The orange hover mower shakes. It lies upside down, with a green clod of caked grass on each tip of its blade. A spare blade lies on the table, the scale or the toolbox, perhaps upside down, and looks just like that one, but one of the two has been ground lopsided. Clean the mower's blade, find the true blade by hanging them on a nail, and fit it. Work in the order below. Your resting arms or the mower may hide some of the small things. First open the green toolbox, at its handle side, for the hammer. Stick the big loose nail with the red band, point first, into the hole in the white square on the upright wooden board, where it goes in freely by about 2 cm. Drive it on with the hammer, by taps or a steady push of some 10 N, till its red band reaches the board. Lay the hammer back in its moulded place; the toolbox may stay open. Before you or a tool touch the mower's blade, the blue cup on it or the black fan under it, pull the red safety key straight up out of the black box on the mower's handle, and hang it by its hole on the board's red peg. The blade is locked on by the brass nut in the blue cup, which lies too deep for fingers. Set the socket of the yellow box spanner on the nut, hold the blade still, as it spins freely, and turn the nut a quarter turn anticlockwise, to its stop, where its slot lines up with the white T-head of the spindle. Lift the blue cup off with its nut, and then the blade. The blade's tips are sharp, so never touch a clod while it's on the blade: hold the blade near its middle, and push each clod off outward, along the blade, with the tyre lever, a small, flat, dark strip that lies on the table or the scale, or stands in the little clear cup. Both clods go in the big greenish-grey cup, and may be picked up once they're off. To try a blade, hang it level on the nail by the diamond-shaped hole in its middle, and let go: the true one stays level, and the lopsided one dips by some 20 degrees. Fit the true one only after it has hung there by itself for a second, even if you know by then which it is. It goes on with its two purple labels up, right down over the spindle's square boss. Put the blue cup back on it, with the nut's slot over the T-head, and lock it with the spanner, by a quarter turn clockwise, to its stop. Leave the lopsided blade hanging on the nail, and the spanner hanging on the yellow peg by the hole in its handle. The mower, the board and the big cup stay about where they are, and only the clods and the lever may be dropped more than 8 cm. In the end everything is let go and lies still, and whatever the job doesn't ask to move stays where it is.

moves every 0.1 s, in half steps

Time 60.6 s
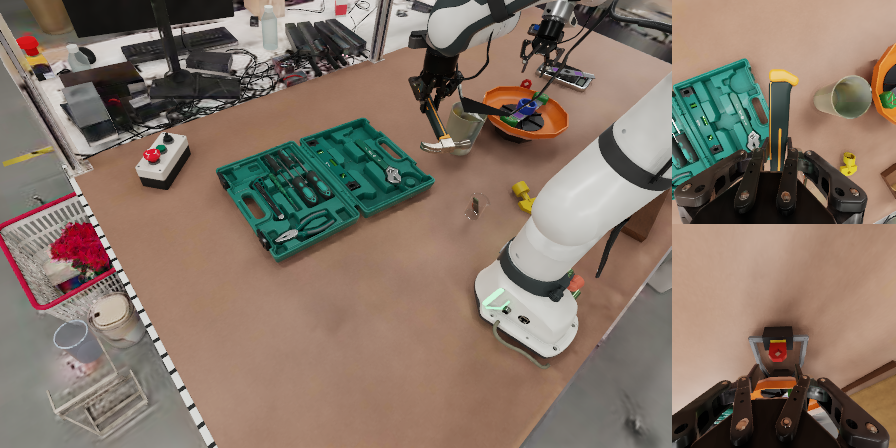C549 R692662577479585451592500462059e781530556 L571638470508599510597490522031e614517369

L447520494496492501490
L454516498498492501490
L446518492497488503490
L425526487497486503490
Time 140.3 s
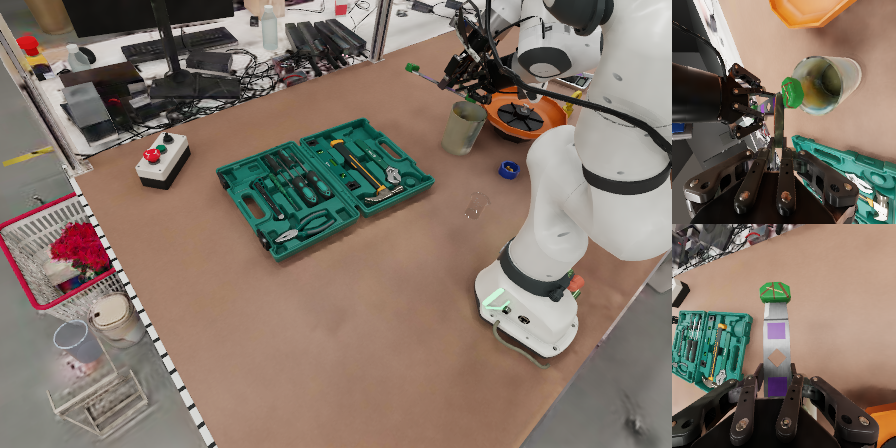C549 R595647519458591492566536566044e739575547 L597633494451565558515572432015e586522371

L516502486
L505500492
L506498493
L507500491
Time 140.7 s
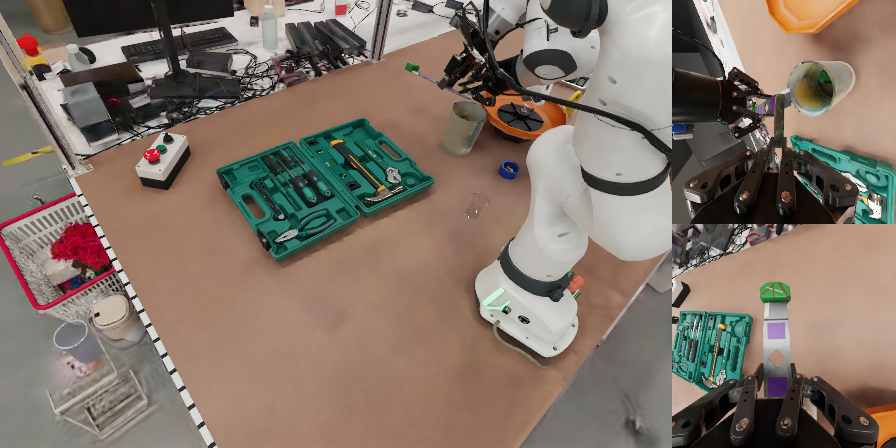C549 R595647519458590492566536566044e739575547 L599633493451565558515572432015e585522370

L510500488
L512500487
L506500493
L501500497
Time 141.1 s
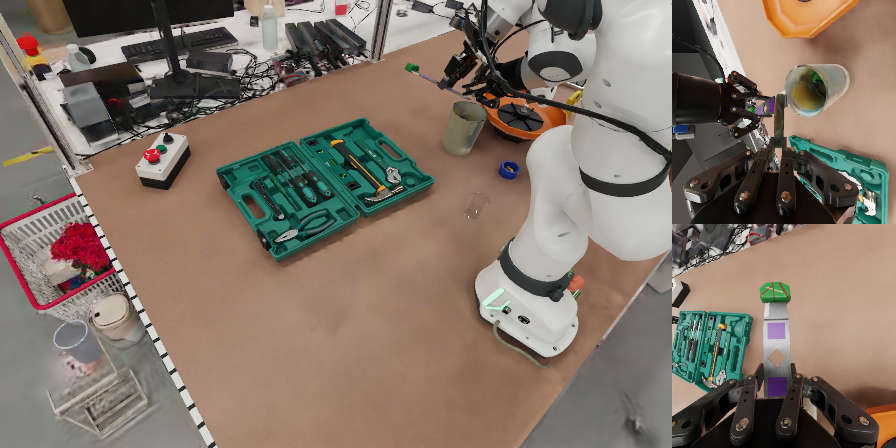C549 R595648519458591492566536566044e739575547 L601633491451565558515572432015e584522369

hold
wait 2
L488492492493496494490
L477482485487490488490
R527500488 L459468477480486480490
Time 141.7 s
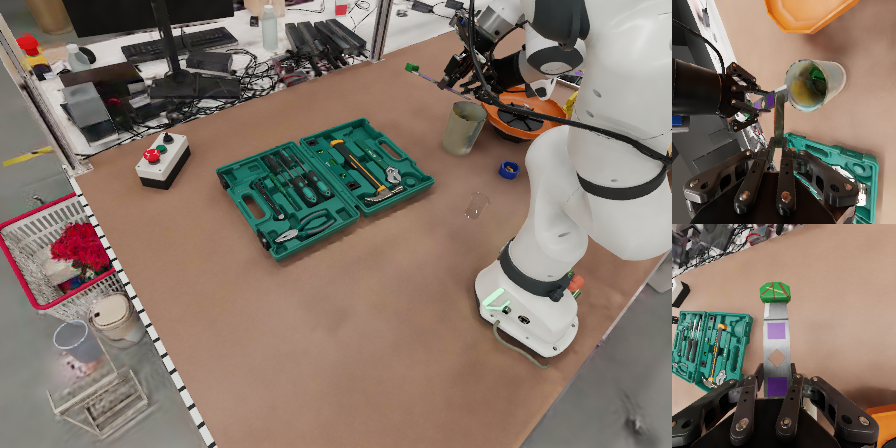C549 R596648518458590492566536566044e740573548 L598631489453572551523566429015e579524366

R553498476 L453466473477484479490
R576498469 L464472473477486479490
R576496474 L477476479478488482490
R561500475 L486482484482490487490
